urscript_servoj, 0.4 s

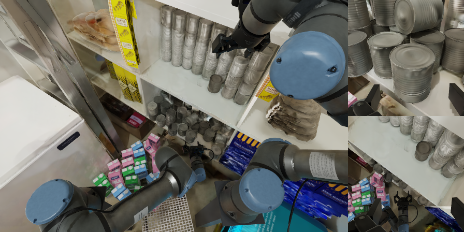R joints -43 -53 -111 -86 69 43, 371 -239 423, 47 -2 -88, 0 -100 3, 88. L joints -143 -207 -46 37 139 -28, 471 -219 -403, 93 1 -37, 1 -100 0, 88. Camera -104 -16 767, 57 -6 -82, -5 -100 4
servoj([-0.7443, -0.9280, -1.9388, -1.5074, 1.1977, 0.7470]) # right
rq_move(0) # right
servoj([-2.5038, -3.6071, -0.7953, 0.6543, 2.4274, -0.4926]) # left
rq_move(0) # left

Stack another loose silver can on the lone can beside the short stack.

servoj([-2.4756, -3.6467, -0.7084, 0.6251, 2.4042, -0.4686]) # left
